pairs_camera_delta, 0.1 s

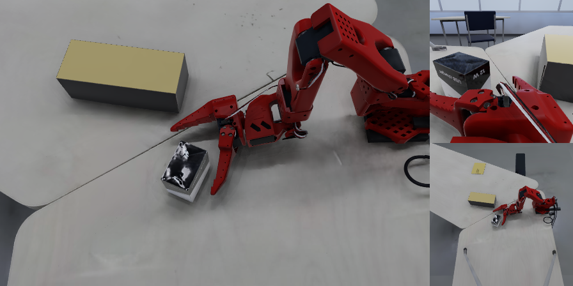R -48 -4 546, -97 21 12, -15 -91 38, 96. Camera 527, -5 -38 -92

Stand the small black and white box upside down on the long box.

position x=-3 y=+6 z=+3 rotation rx=-0.2 ry=-0.9 rz=-0.4 grip=-5
